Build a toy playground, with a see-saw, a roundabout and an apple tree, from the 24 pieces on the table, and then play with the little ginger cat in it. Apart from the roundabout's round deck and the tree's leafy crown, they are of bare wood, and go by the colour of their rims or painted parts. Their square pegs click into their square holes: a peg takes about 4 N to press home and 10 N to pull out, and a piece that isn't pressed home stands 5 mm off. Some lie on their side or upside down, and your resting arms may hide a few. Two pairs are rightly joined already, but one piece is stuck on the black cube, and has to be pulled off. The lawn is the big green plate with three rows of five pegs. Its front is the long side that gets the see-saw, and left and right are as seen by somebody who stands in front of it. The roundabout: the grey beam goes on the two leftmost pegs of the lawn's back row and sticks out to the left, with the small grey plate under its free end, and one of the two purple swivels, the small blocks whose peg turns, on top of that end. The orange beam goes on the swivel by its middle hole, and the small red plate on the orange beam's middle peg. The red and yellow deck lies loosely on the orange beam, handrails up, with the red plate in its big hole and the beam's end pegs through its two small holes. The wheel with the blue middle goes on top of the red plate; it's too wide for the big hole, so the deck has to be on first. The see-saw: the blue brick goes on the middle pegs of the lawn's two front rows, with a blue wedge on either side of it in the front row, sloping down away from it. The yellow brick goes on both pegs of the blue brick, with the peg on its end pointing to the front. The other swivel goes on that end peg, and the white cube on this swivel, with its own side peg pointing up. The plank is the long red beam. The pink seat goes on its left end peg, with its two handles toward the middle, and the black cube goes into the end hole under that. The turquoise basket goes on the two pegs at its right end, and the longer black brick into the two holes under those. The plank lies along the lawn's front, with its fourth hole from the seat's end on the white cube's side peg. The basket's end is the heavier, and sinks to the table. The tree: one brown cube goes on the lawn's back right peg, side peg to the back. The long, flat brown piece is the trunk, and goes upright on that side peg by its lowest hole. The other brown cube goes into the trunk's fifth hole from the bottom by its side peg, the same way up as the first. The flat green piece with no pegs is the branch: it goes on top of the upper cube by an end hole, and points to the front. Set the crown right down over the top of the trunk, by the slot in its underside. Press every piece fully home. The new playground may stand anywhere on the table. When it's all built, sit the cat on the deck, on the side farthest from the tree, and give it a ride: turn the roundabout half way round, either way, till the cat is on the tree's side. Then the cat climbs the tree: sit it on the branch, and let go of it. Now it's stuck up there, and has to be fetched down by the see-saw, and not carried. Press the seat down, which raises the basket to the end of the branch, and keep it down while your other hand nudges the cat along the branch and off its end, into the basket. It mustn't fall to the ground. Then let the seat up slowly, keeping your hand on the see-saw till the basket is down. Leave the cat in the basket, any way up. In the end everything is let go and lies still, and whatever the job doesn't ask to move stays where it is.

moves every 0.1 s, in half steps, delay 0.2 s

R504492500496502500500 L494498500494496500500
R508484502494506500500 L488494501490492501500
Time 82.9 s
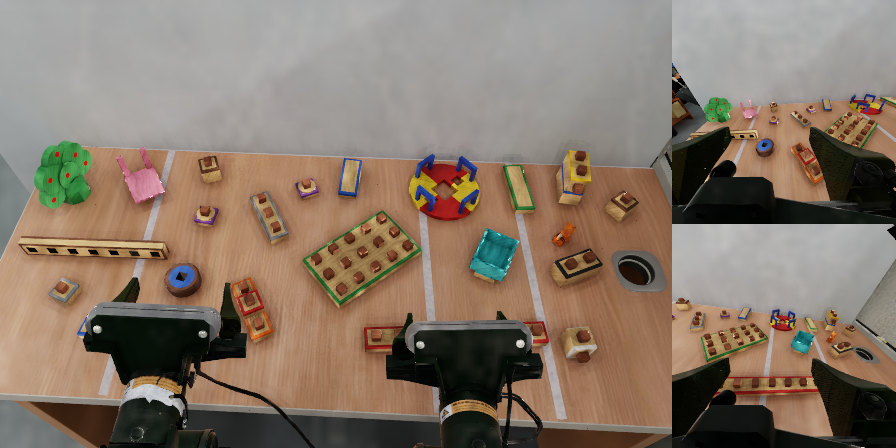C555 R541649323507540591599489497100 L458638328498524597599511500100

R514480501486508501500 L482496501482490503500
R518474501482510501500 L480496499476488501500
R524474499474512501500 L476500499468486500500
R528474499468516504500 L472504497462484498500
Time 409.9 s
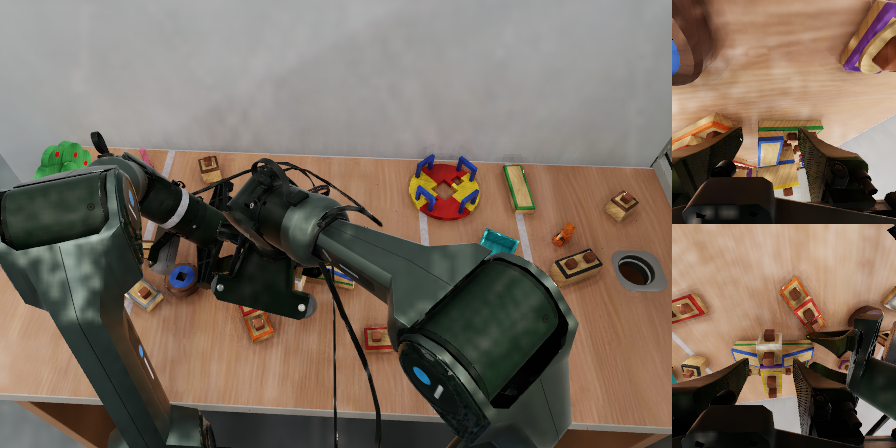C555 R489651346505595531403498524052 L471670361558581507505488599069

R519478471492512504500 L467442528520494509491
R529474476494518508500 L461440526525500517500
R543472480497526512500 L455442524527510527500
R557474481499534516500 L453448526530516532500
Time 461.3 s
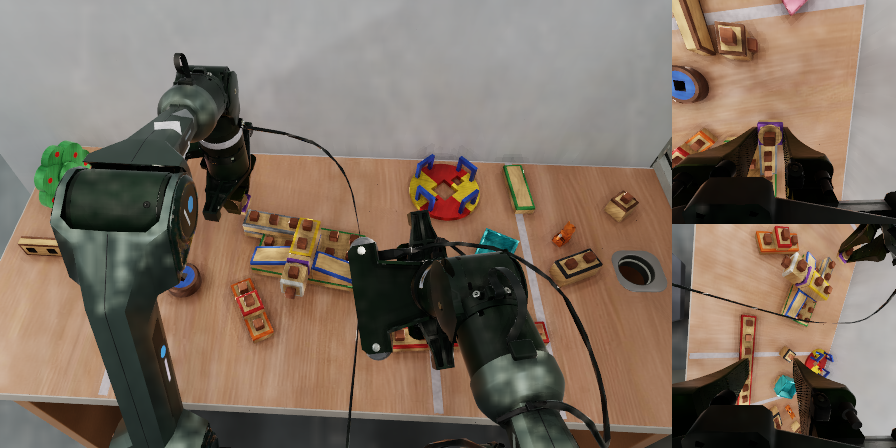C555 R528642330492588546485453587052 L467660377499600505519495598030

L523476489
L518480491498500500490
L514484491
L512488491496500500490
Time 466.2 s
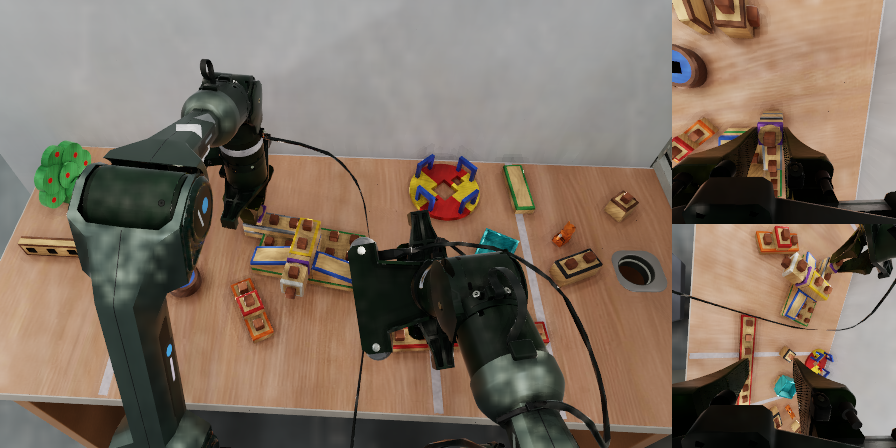C555 R528642330492588546485453587052 L472664375498600501522500598030

L500506498
L500506498
L500506498
L500504498
L500504498
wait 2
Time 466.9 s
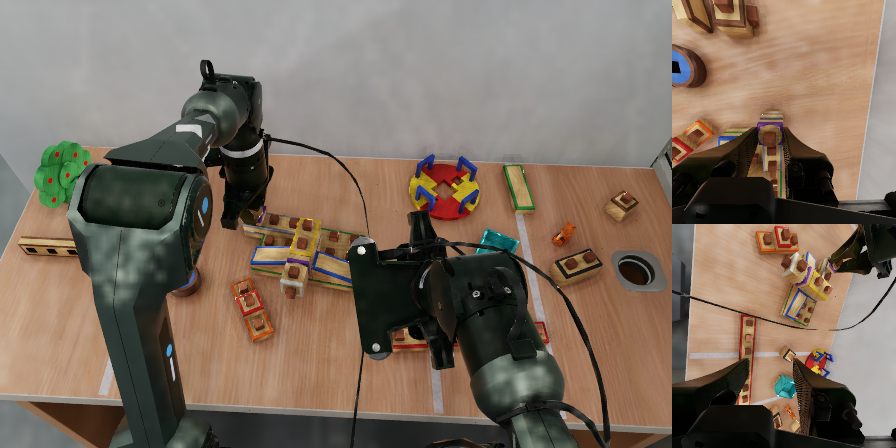C555 R528642330492588546485453587052 L472664375498600501522500598030

L500510496
L500516494496500500490
L499522490494500500490
L499524488492500500490
L499526488492500500490
L499526488490500501490
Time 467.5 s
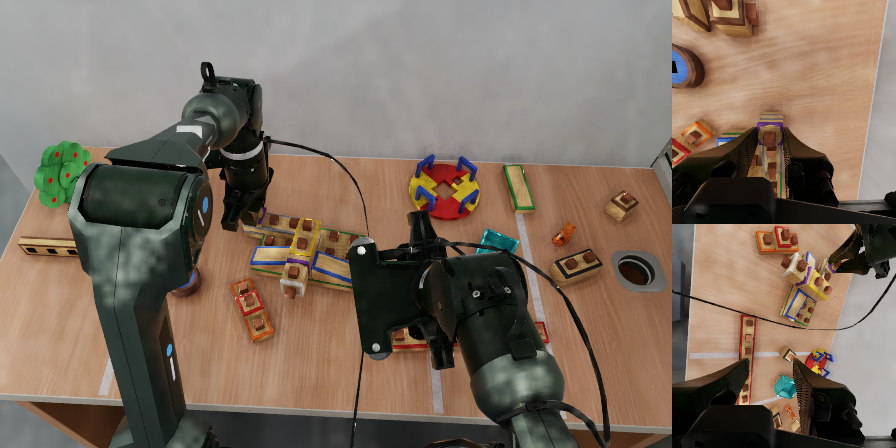C555 R528642330492588546485453587052 L472665375498600501522500598031

L499526488492500500490
L499526488492500500490
L499524488492500500490
L499524488492500500490
L500514492494500500490
L500502496498500500490
L500506498
L500508500500500500490
L500508500
L500508500
L500508500
L500508500
L500508500
L500508500
L500508500
L500508500
L500508500
L500508500
L500508500
L502508500
L502508500
R496478506508498502540 L500504500
R495456512516498503540 L500502498
R491430517526498505534 L500502498500500500524
R487412519532498506515 L500502498500500500524
R489420515528498507505 L500502500500500500520
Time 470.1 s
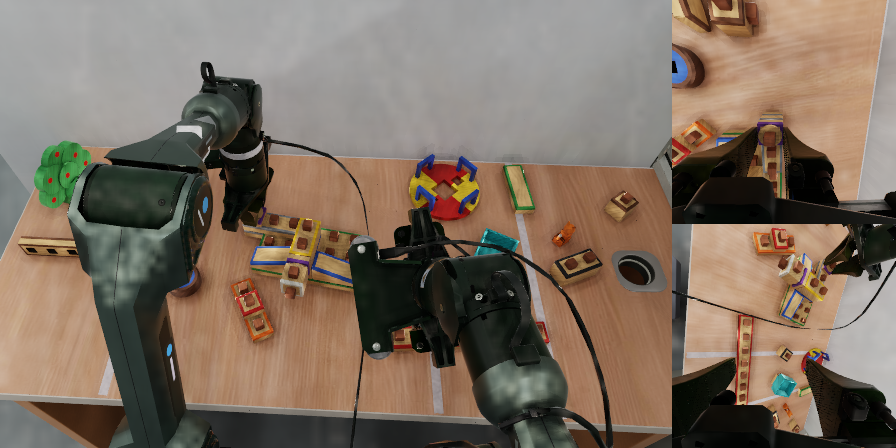C555 R527637331491585551485448584094 L472665375498600501521500598033

R485418513526496507500 L500494504
R481414511524494509500 L500488506
R482430509520494507500 L500488506
R474442509515492509500 L500468504
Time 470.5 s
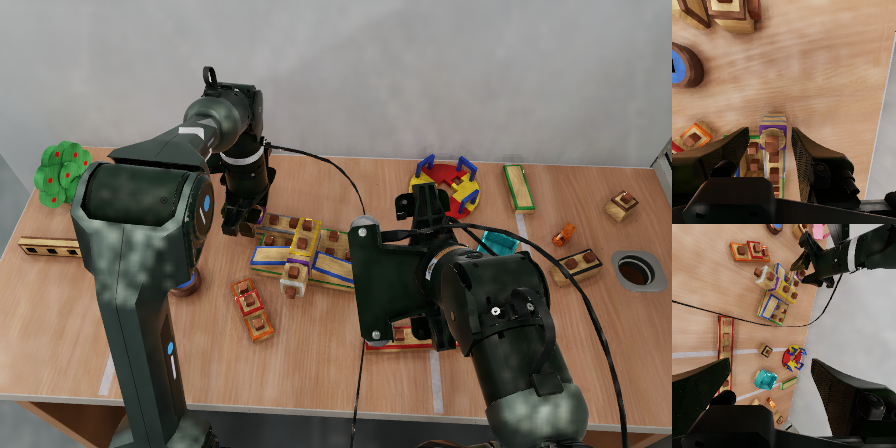C555 R526625333488576564486435575099 L472667374498600499521502598053

R466448510509490510500 L500448504
R451454517503486510500 L496444506504498500500
R443464519497484512500 L492450502504498500500
R429486524487482513500 L476454503510498499500
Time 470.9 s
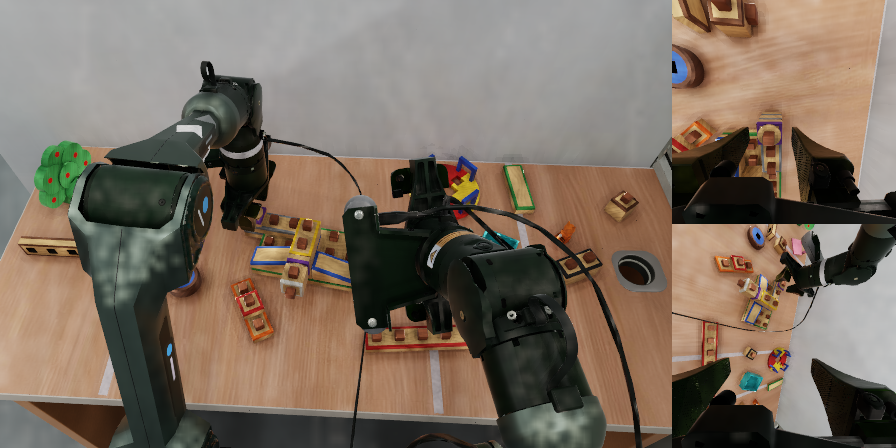C555 R521615335481570568486429569099 L472662376498600502521499598053

R417498526481480513500 L460450506516498499500
R435502521484484509500 L464460506512498499500
R435510517482484507500 L456466500512500499500
R429520518478484507500 L448470495514500501500
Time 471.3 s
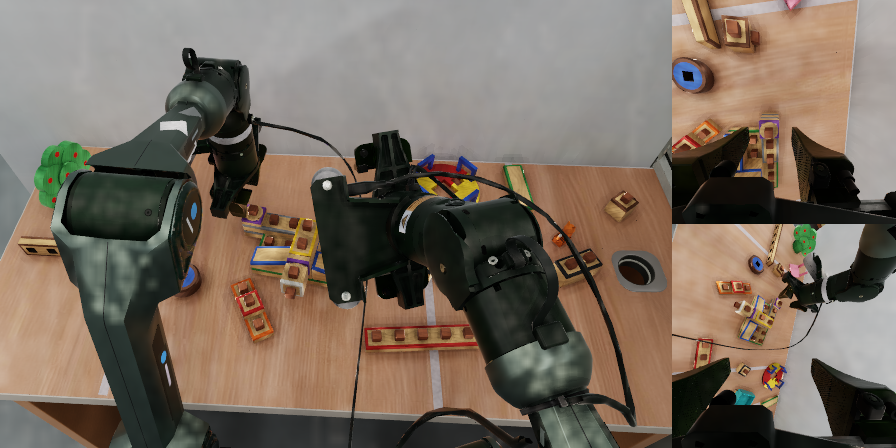C555 R510614339471574560482434573099 L468655377499600508520493598053

R425522518476484507500 L444468495516500501500
R423530516474484505500 L433468489518500503500
R423538512472484503500 L427470482518502505500
R424538510472484503500 L423474478518504505500
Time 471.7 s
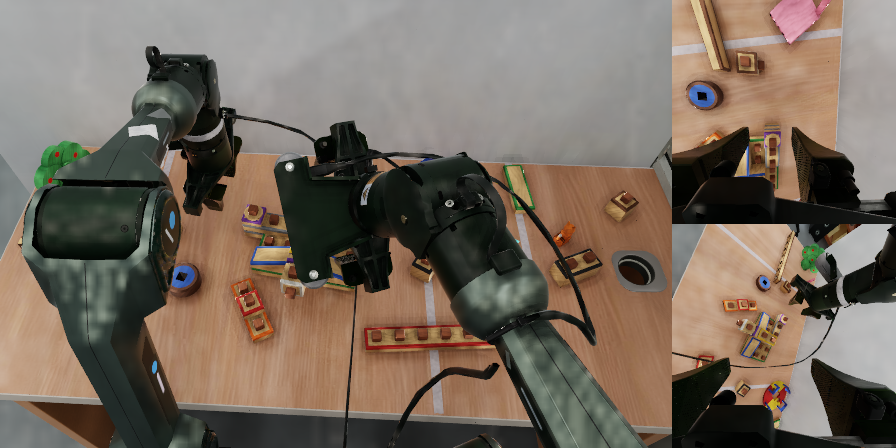C555 R500619342465581548477443579099 L459651376498599515520486597053

R428546506472486501500 L422476472518504507500
R430552504472486499500 L422480468517504509500
R432556500472486497500 L422482466517504511500
R438562497474488495500 L424484460517504513500
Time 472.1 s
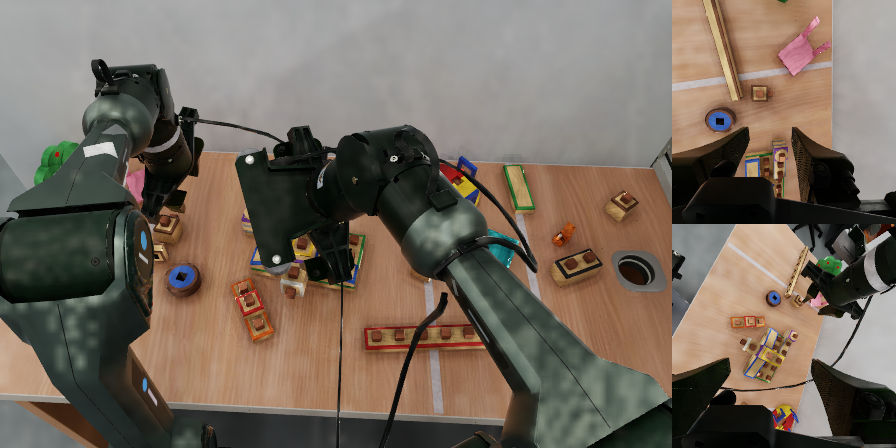C555 R489627344462587532470456585099 L446647371495597524522478595053

R444566495474490495500 L426484456517504515500
R450568495474492493500 L427484454515504515500
R456572494474492491500 L431484452513504517500
R462576492473494489500 L435486451513504517500
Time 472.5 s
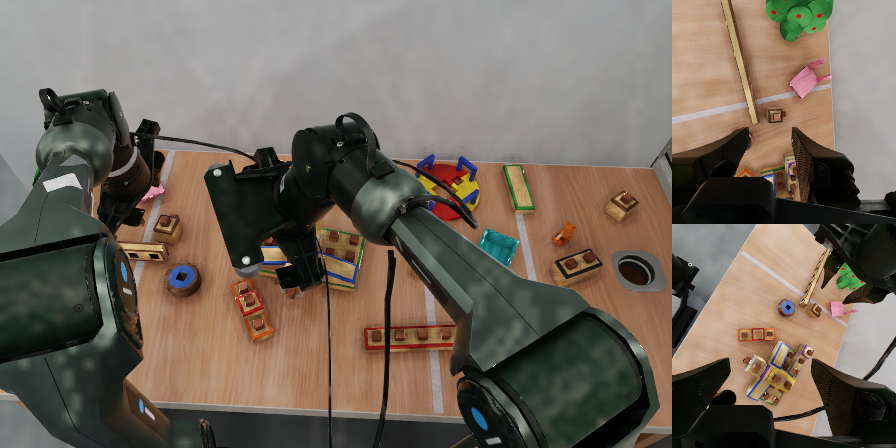C555 R481639343464592516464470588099 L434646364489594532525472593053

R467576488473494489500 L443488453513504517500
R477550489482496493500 L462490468509504514500
R483542489486496495500 L473490477509502510500
R485538491488496495500 L479490481506500508500
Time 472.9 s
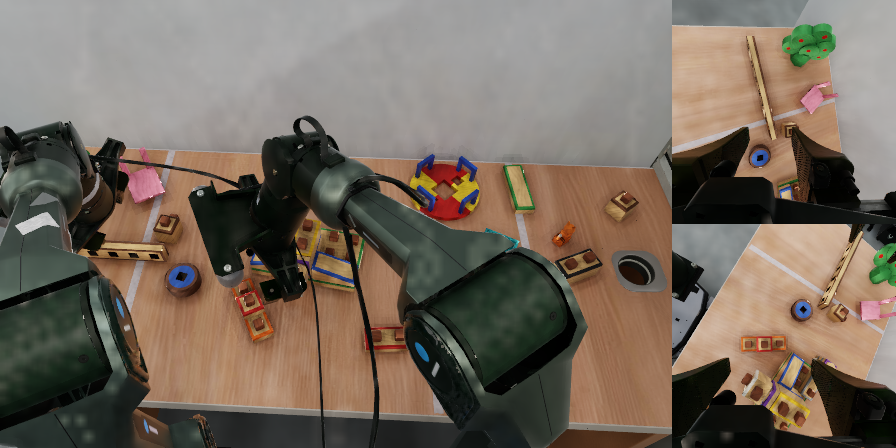C555 R477651342470595502460485590099 L424644356481591537528469591053

R485540491486496495500 L479490483506500508500
R487536491488496495500 L481490485506500508500
R487528491490498497500 L483492487504500508500
R488522493492498496500 L490494493504500506500
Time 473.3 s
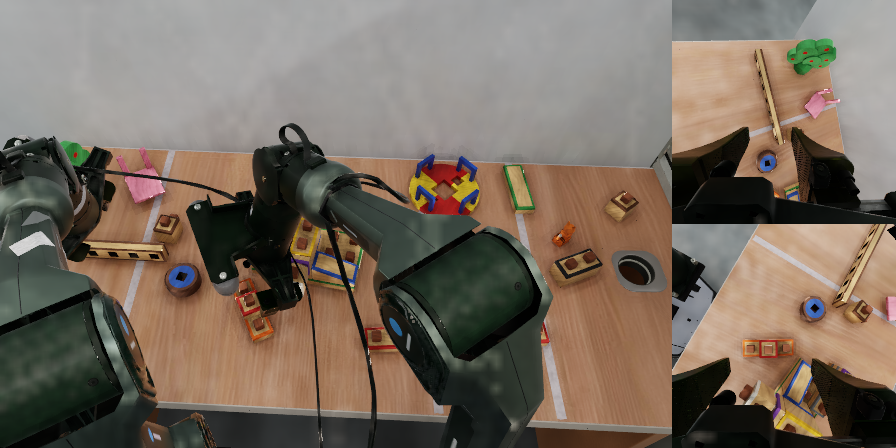C555 R476657341473596496459492591099 L421643353478589539530468590053

R490518495494498498500 L496494496
R490516495494498498500 L498496500
R492516494494498498500 L498496500
R490516493494498498500 L498496500
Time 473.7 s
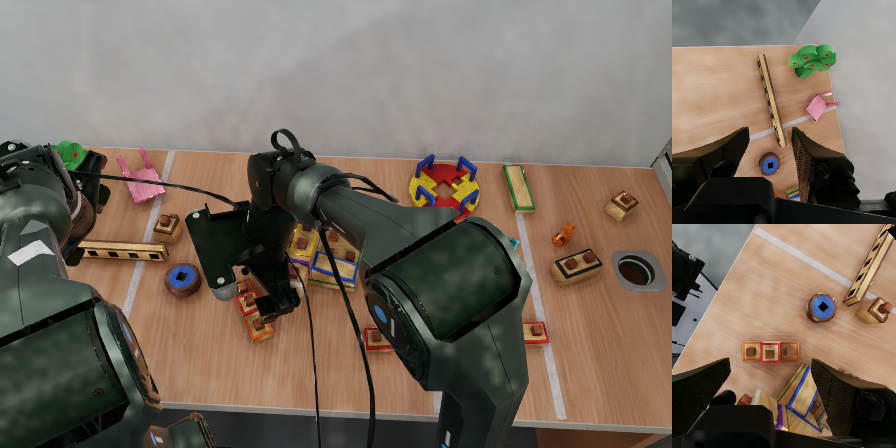C555 R475661340475597492458496591099 L420643352477589540530467590053

R490512495 L498496500
R490506497 L498496500
R492502498
R492500498
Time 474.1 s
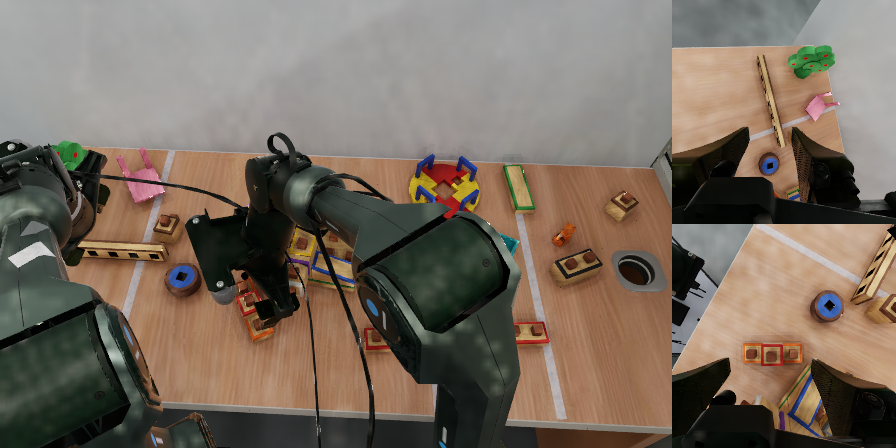C555 R475663340477597490457499590099 L420643352477588541530467589053

R492500498
R494500498
R496500500
hold
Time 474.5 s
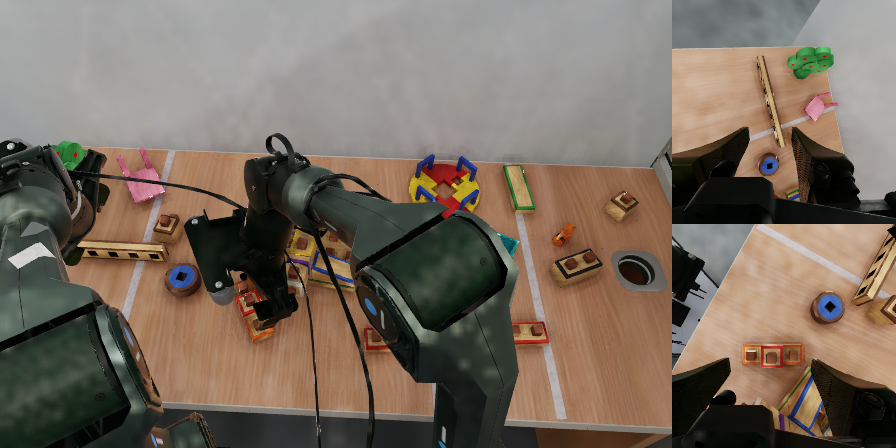C555 R474663339476597490457499590099 L420643352476588541530467589053

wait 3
R496516496
R492528494
R492532494
R496534494
R498530492
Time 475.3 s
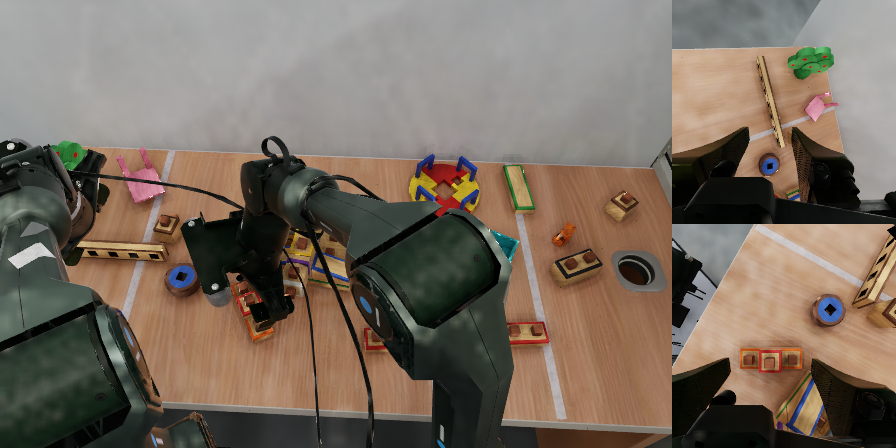C555 R473666339476596490457499590099 L420643352476588541530467589053

R500528492
R500526492
R502522494
R502520494
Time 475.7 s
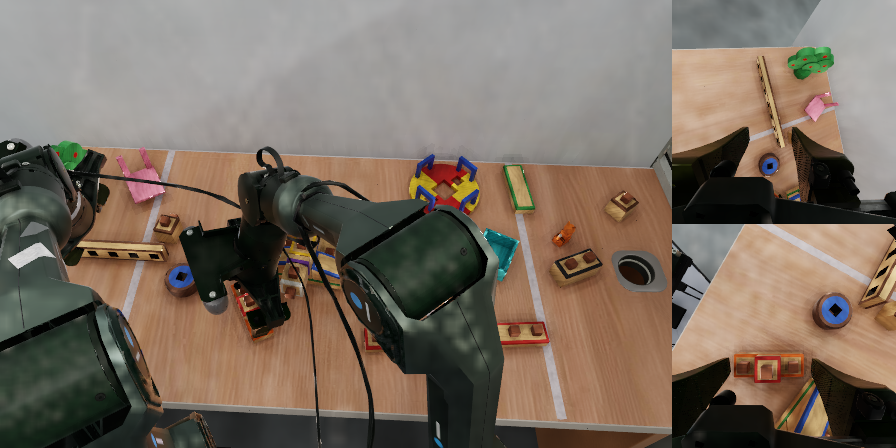C555 R472669339476596490458499591099 L420643352476588541530467589053

R502522494
R502520492
R502520492
R504520492
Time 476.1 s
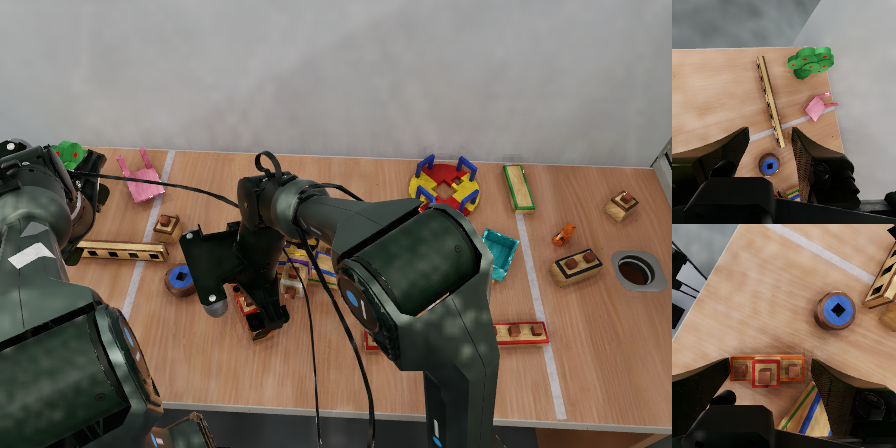C555 R471670339476596490457499590099 L420643352476588541530467589053

R504518492498498498460
R502518492498498498460
R502518498500500498460
R504518500500500498460
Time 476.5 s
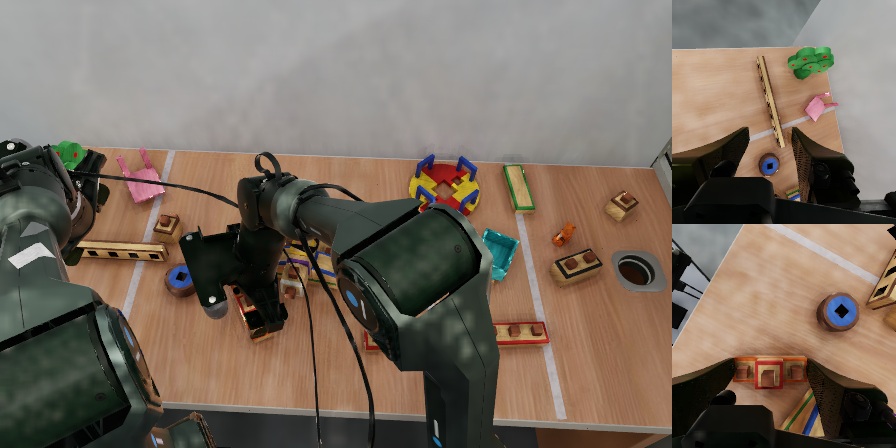C555 R471670338475596488457500590077 L420643352476588541530467589053

R504518500500500498460
R504518500500500498460
R504518500
R504518500
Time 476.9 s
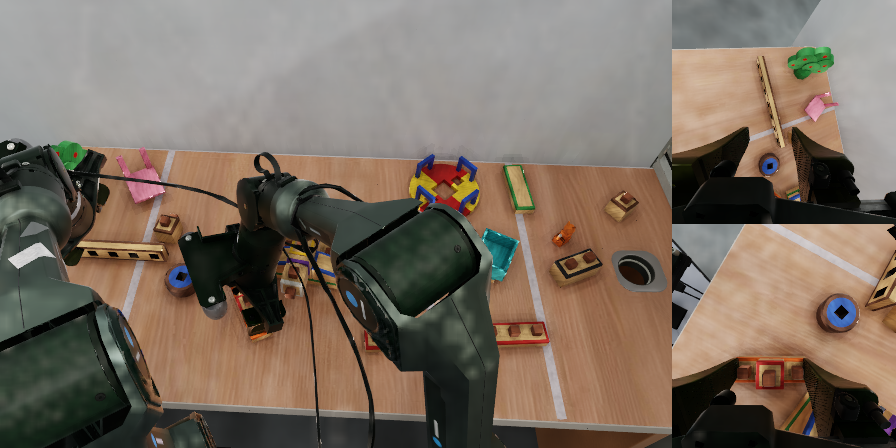C555 R471670338475596488457500590077 L420643352476588541530467589053

R504518500
R504518500
R504518500
R504518500
R504518500
R504518500
R504518500
R504518500
R504518500
R504518500
R504518500
R504518500500500498524
R504518500500500498524
R504518500500500498520
R509520485494498494500
R511520483494498494500
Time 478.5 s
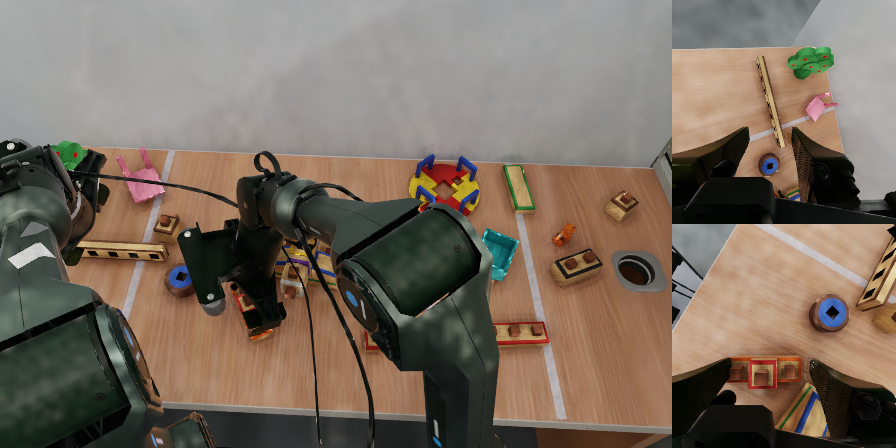C555 R470670340474596492458496590098 L420643352476588541530467589053

R511520483494498494500
R511520483494498494500
R511520483494498494500
R511520483494498494500
R519498487494498492500
R525478489494500492500
R530462490494500492500
R530446492494498494500
R522448501
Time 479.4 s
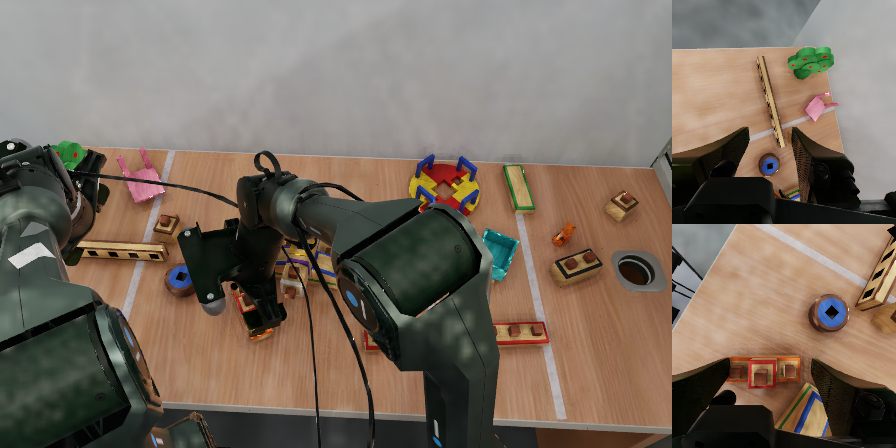C555 R471670339476596490457499590099 L420643352476588541530467589053

R514458505
R510474503
R508478504
R508478504
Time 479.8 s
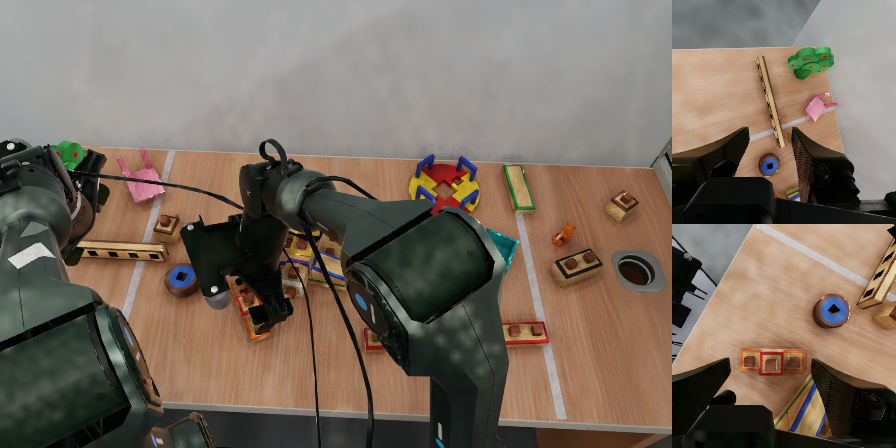C555 R473666339476596488457501590099 L420643352476588541530467589053

R508478504
R508482504
R504490502
R502496500
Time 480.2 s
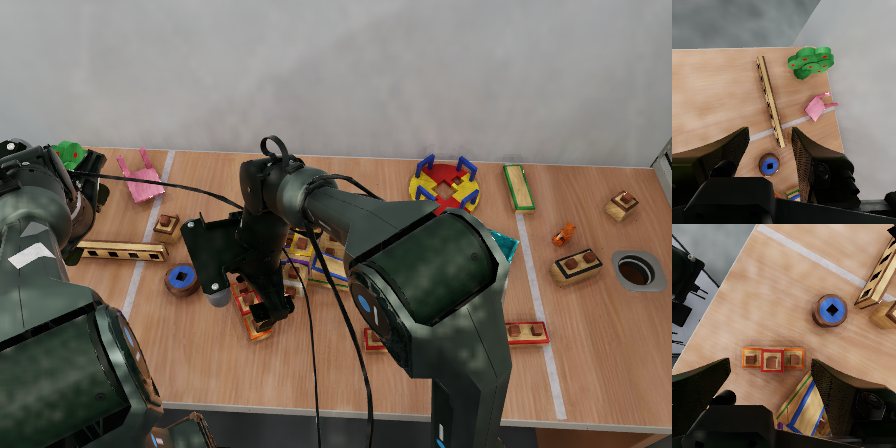C555 R474664339477597489456500590099 L420643352476588541530467589053

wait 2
R494516498
R488528497
R486534495
R488540493
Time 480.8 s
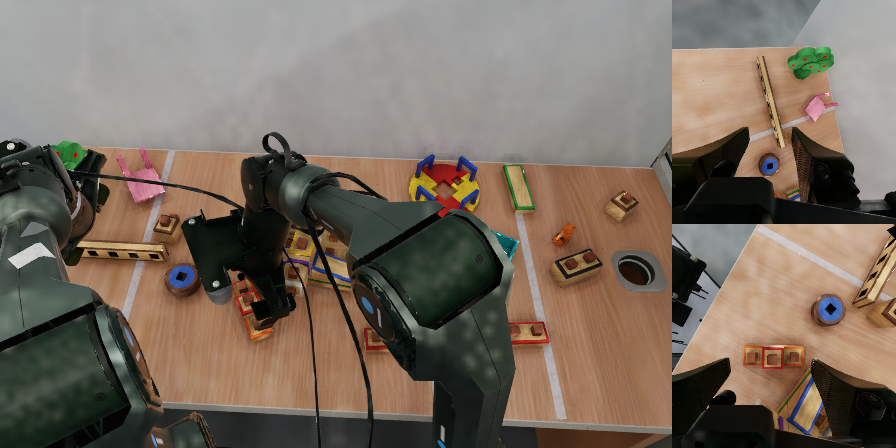C555 R474663339477597489457500590099 L420643352476588541530467589053

R489540489
R491538488
R491534488
R491530490
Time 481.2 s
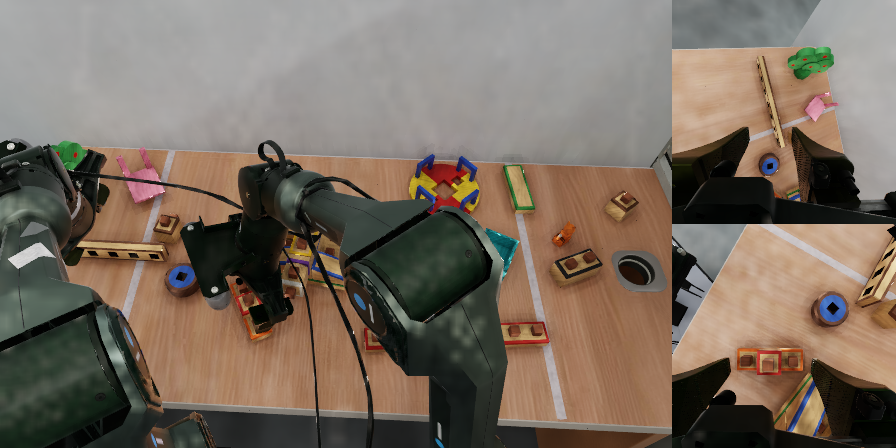C555 R473668340477597490457499590099 L420643352476588541530467589053

R491528488
R491530488
R491528488
R493524488
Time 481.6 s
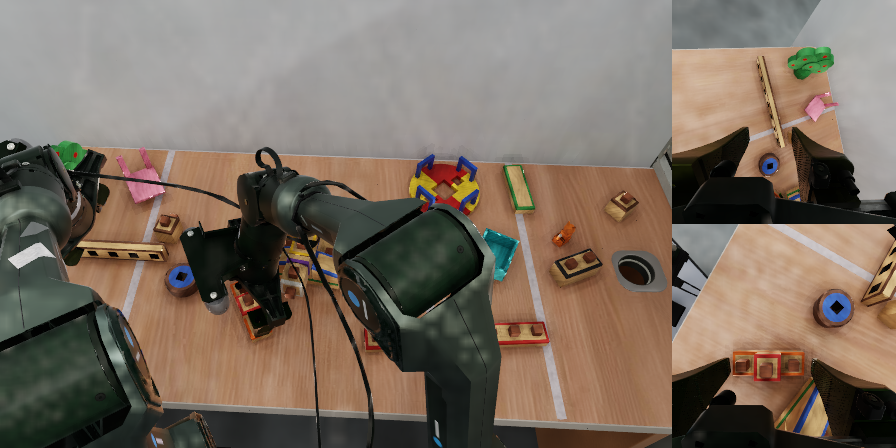C555 R472670339477597490457499590099 L420643352476588541530467589053

R495520490
R495520490498498500460
R495520488498498500460
R496520492498498502460
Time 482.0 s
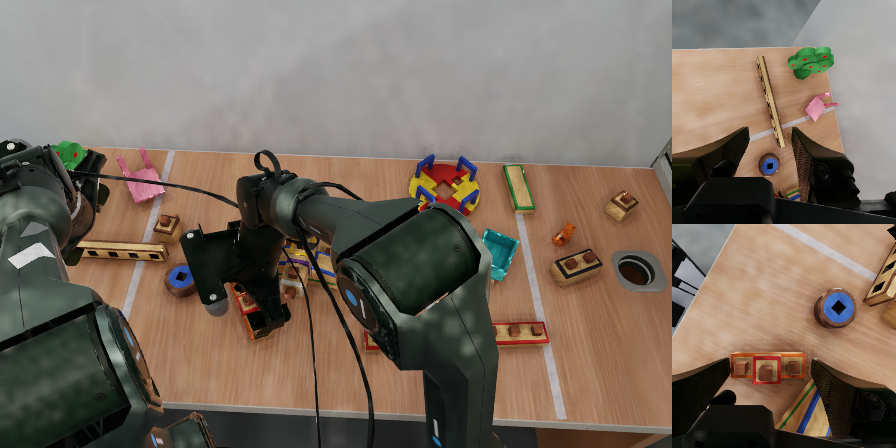C555 R472670339477597490457500590086 L420643352476588541530467589053

R496518494498500500460
R498518496498500500460
R498518496498502500460
R498518496
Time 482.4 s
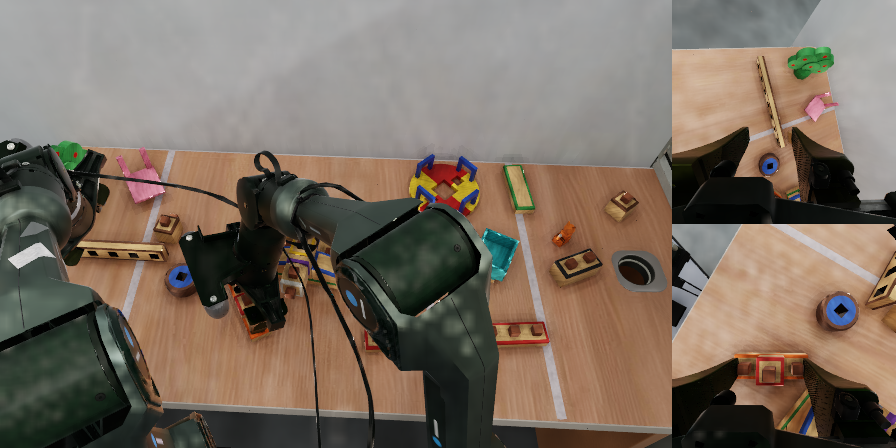C555 R472670339477597489456499590077 L420643352476588541530467589053

R498518496
R498518496
R498518496
R498518496
R498518496
R498518496
R498518496
R498518496
R498518496
R498518496
R498518496
R498518496
R498518496498502500524 L504490500498508500540
R498518496498502500524 L510480501496514502540
R498518496498502500520 L520478503492524502532
R503520484494500496500 L528480503490530503513
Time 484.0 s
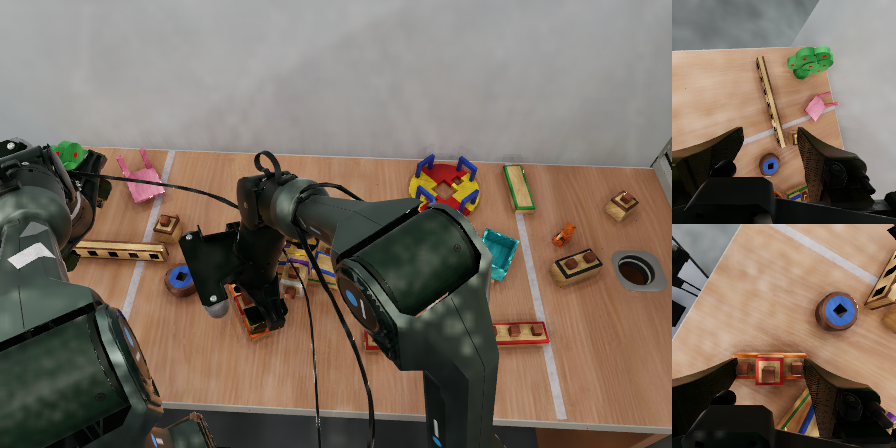C555 R471670341475596492457496590095 L420642352476588541534468589087

R513496483492500494500 L536488502488538505500
R521472485492500494500 L544494502488542505500
R524448491496500498500 L548500501488546505500
R524422499502500500500 L548504501488548505500
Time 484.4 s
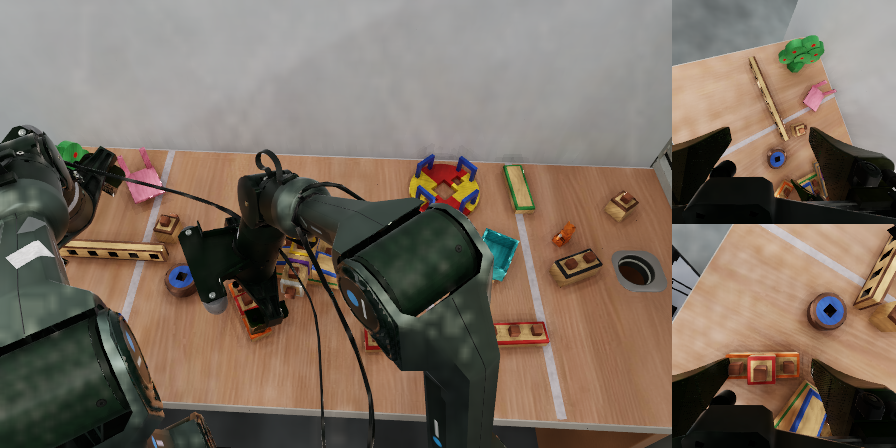C555 R471670340475596491457497590099 L423640352480590539551475583099

R521406513514504507500 L544506500488544505500
R521400519521504513500 L542506500490540505500
R521406519523504513500 L538506498492534502500
R529410521525504513500 L538508498492532500500
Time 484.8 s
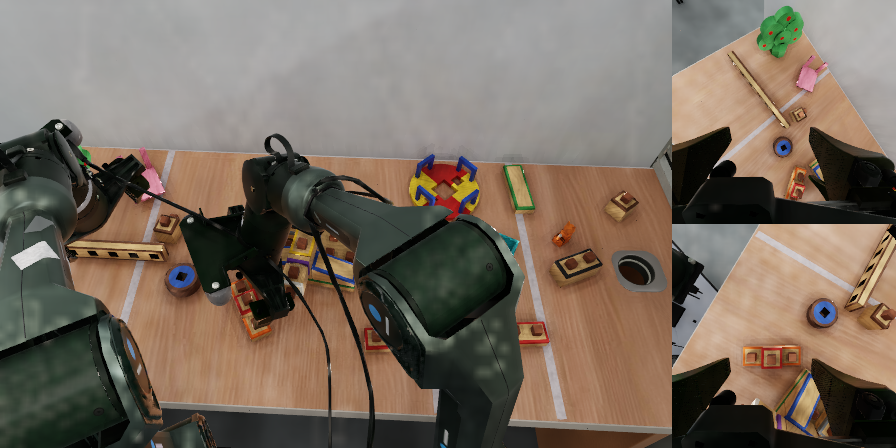C555 R473658340472596496458491590099 L429640352486591538570482569099

R537414520527504511500 L538512496490532501500
R541420520525504511500 L538512494490532501500
R551428515524504507500 L538514494492532500500
R561432515526506503500 L538516492492534500500
